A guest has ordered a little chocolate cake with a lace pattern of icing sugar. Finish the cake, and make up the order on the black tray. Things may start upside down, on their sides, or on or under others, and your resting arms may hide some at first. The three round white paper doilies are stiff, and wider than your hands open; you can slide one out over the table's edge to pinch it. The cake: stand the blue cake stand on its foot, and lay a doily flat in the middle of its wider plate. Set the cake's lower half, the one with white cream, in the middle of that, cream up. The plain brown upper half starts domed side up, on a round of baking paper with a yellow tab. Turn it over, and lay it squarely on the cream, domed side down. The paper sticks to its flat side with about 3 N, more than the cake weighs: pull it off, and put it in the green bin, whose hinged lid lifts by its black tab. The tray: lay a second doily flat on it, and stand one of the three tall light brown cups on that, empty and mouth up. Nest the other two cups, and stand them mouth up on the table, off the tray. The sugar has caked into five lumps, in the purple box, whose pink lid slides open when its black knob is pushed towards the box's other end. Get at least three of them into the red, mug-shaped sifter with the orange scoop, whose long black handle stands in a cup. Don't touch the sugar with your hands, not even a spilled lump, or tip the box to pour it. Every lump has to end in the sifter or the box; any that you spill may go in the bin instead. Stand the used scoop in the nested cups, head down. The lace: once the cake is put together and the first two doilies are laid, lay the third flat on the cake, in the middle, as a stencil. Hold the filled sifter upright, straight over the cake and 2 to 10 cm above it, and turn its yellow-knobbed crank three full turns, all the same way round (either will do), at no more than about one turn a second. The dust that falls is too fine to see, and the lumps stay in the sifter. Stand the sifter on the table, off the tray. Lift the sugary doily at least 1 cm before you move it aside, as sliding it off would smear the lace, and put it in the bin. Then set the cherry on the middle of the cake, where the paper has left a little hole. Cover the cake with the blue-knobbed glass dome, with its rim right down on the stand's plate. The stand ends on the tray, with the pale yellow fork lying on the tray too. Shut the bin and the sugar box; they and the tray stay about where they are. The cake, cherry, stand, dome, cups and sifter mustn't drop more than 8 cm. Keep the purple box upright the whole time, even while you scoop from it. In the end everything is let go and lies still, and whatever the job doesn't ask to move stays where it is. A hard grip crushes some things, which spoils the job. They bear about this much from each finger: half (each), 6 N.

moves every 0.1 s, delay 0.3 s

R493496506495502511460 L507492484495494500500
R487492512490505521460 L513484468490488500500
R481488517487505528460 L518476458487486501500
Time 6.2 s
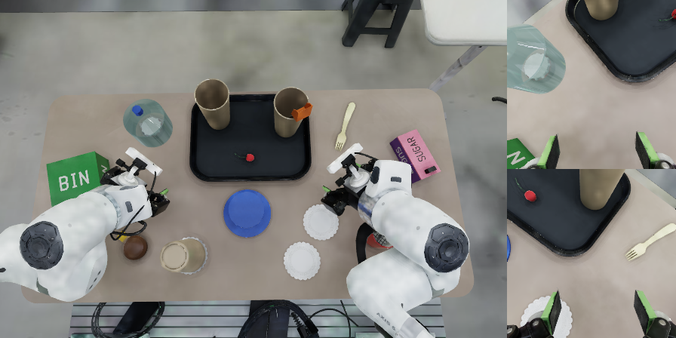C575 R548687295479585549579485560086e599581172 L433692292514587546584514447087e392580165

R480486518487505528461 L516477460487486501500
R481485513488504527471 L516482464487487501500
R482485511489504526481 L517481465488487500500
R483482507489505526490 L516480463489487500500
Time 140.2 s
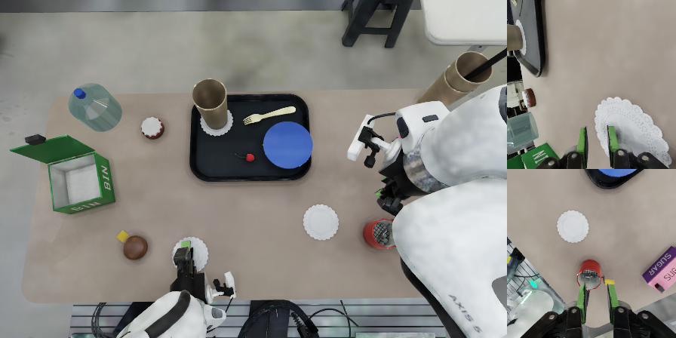C575 R561651280499600499550501586029e594581164 L454713250486564576512577438026e397580170

L504503465
L504503465
L503503467
L501503480
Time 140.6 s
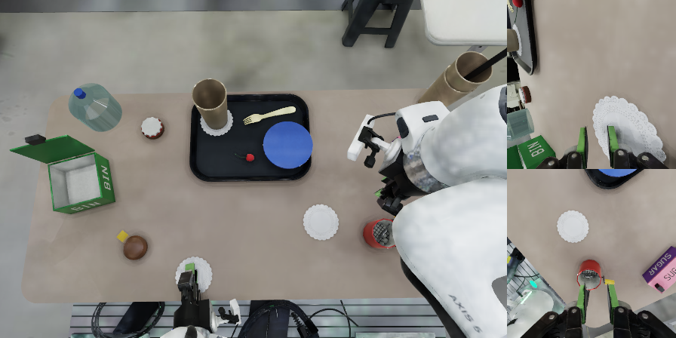C575 R561651280499600499550501586029e594581164 L457713236486563576512577438026e394580165

L498503492
L497503499
L497503499
L498503499
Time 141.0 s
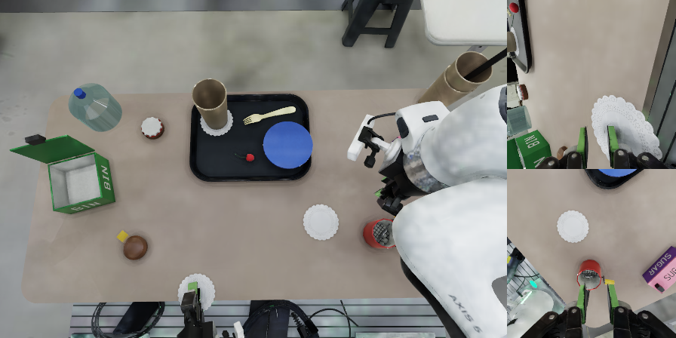C575 R561651280499600499550501586029e594581164 L458713228486563576512577438026e392580162

L497503499
L498503499
L498503499
L498503499
L498503499
L498503499
L498503499
L498503499
L498492499
L498481499
L503484480
L508496459
L509508449
L511505456
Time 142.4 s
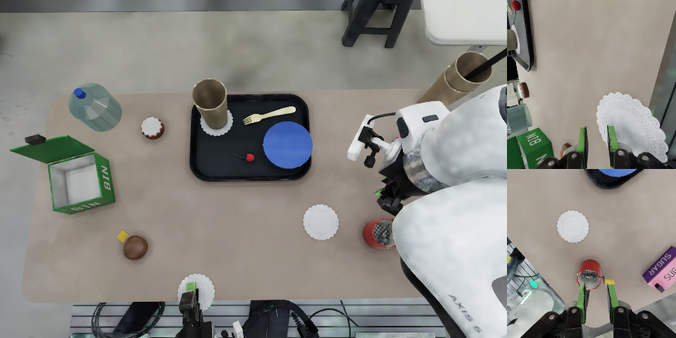C575 R561651280499600499550501586029e594581164 L459708226486565575513576437026e390581160

L507500478
L502499493
L498506506
L498512509
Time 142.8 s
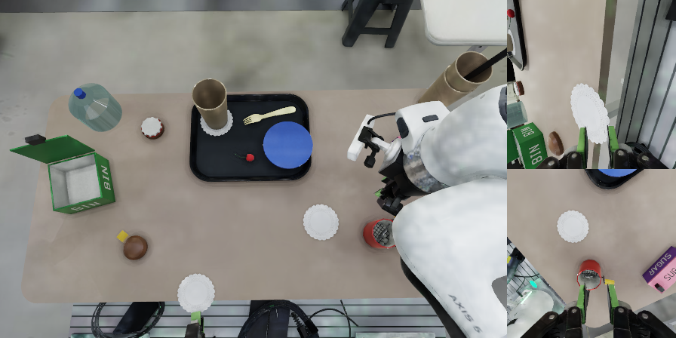C575 R561651280499600499550501586029e594581164 L462711209486564575512577437026e391581160

L498517511
L500516512
L501509511
L500505511
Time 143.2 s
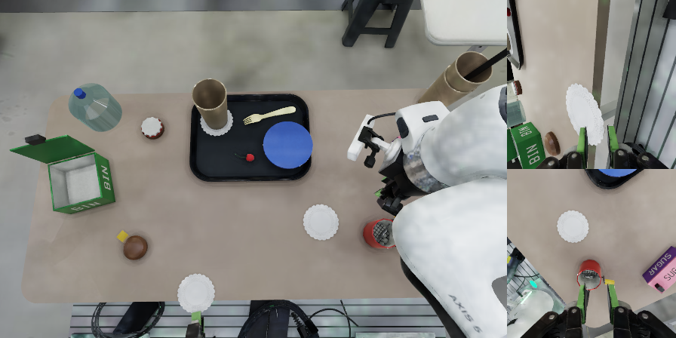C575 R561651280499600499550501586029e594581164 L461716212485564575512577437026e396581162

L501500507
L501500503
hold
hold
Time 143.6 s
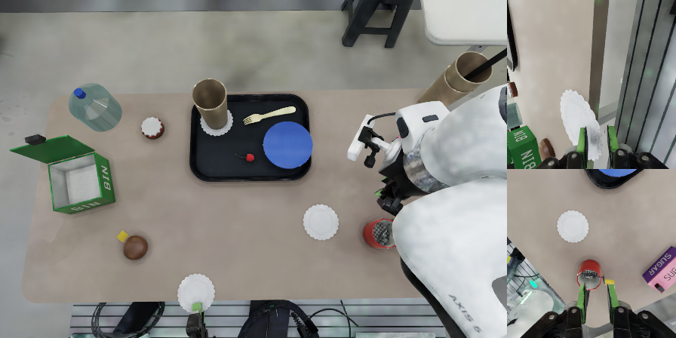C575 R561651280499600499550501586029e594581164 L460719216485564575512577437026e399580164

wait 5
R508497503 L500489501500500500474
R517495506 L499478502500500500474
R523493509 L498471505500500500477
R521494509 L496473506500500500487
